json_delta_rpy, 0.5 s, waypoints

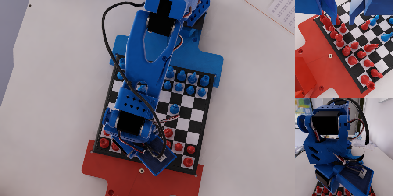R 255 -30 62, 0 1 -100, -79 61 0, 13. Camera 329 11 701, -23 -5 -97, -20 98 0

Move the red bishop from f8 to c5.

{"arm": {"position": {"x": 13.9, "y": -12.6, "z": -2.5}, "rotation": {"roll": 0.0, "pitch": -0.4, "yaw": 0.6}}}
